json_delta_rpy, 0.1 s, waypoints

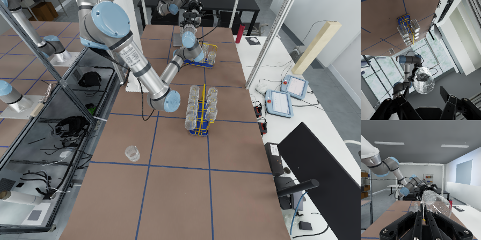R 420 61 528, 2 100 -4, 100 -2 1, 6. L 450 169 528, 3 -100 3, 86 4 50, 88. Camera 403 -1122 1004, -2 57 -82, 100 5 1

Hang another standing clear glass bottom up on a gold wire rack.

{"right": {"position": {"x": -2.0, "y": 2.0, "z": 2.5}, "rotation": {"roll": 0.3, "pitch": 0.0, "yaw": 0.1}, "grip": 0.00}, "left": {"position": {"x": -0.3, "y": 0.0, "z": -0.3}, "rotation": {"roll": 0.0, "pitch": 0.3, "yaw": 0.2}}}
